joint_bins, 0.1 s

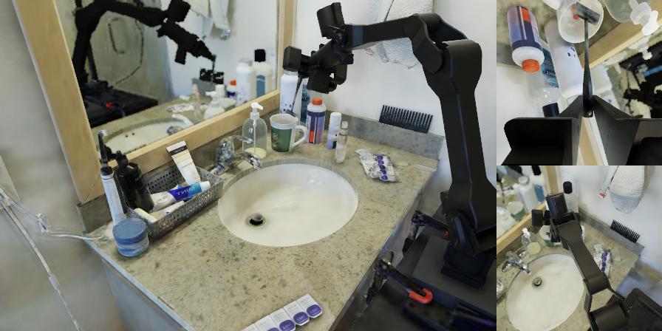R joints -29 118 104 -20 -2 -159, 523 -288 257, 74 -38 -56, 61 73 31, 10. Camera 37 577 524, 54 -67 -51, -78 -62 -1

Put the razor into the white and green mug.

130 132 133 128 128 116 0
